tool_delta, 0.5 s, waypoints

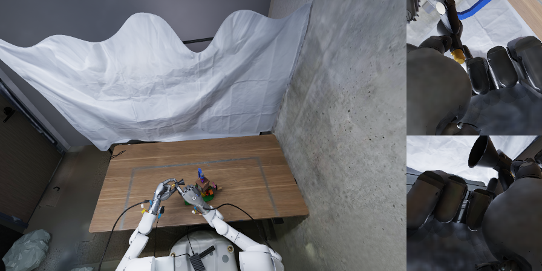R -181 1029 514, -54 24 81, 10 97 -22, 28, tips -70 -147 219, -68 -183 220, -31 -144 124, -10 -148 121, 4 -149 111. L -189 1033 532, 94 -2 33, -32 21 92, 16, tips -48 147 223, -46 173 224, -23 143 133, -4 147 129, 11 154 118. Camera 1311, -2 75 67, 100 3 0

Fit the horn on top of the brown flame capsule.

R499499521500500500502t500500500i500500500m500500500r500500500l500500500 L500500500500500500484i500500500m500500500l500500500
